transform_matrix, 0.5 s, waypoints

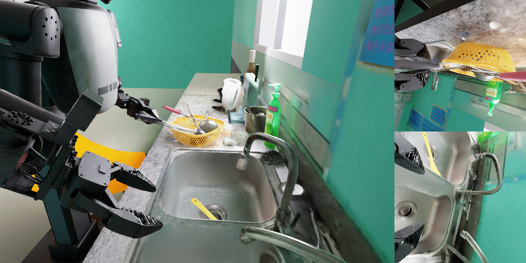R 372 -453 331, 75 30 -59, 36 -93 -2, 92. L 192 186 272, 84 -50 -21, 27 5 96, 16. Camera 469 -787 625, -9 92 -38, 100 9 0
right matrix: 0.558 0.358 0.749 0.372 0.194 -0.933 0.302 -0.453 0.807 -0.023 -0.590 0.331; gripper: 0.092
left matrix: 0.466 0.273 0.842 0.192 0.866 0.054 -0.497 0.186 -0.181 0.961 -0.211 0.272; gripper: 0.016

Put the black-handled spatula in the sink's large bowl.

left matrix: 0.782 0.370 0.502 0.053 0.584 -0.154 -0.797 0.264 -0.217 0.916 -0.337 0.397; gripper: 0.000
